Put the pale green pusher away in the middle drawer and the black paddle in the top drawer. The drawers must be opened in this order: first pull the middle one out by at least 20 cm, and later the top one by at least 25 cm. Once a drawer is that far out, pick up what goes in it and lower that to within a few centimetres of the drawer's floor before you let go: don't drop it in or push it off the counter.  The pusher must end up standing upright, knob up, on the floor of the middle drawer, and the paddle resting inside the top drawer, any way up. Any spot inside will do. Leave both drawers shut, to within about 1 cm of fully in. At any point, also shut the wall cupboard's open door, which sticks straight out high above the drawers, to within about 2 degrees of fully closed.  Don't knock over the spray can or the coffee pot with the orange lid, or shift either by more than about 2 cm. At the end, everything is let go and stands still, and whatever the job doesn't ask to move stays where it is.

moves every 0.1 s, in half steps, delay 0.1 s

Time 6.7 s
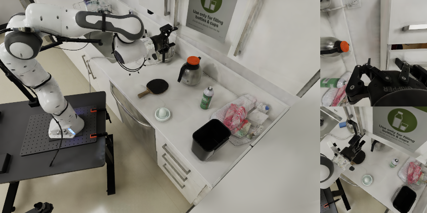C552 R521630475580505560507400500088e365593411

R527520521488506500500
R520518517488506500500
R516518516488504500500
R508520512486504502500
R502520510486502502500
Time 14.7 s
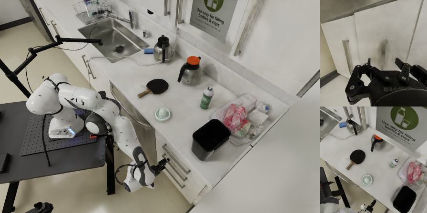C552 R511813365571542557533409527088e426683378

R520504509500500500460
R518506506500500500460
R514506500500502502460
R512508498500502502460
R510508496500502502460
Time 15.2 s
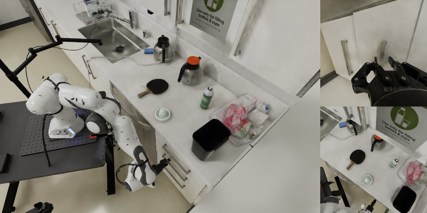C552 R512812367570542558532409527043e427683379

R510508496500502502462
R485510478500502502472
R461508459502502502481
R426504432502502500484
R392504403502502500484
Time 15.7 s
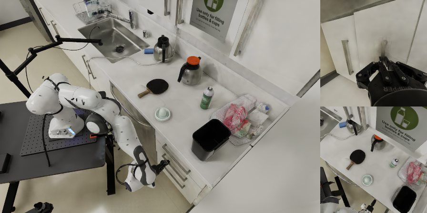C552 R511813366570542558532409527016e426683378

R365504383500504500484
R353504372
R351504370498506500490
R355504374496506502490e450492417
R361504380496506502490e448494419
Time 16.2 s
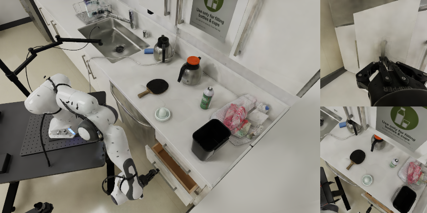C552 R491813349569541559532409526016e421683367

R365504383496506502490
R367504385496506502490
R369504387496506502490
R371504389
R373504391e428520430
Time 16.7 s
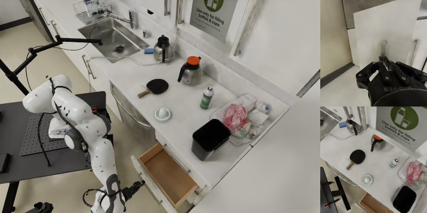C552 R467813330570542558533409527016e411683354

R388504403e426522434
R402504415
R437502442
R467502467
R490502486
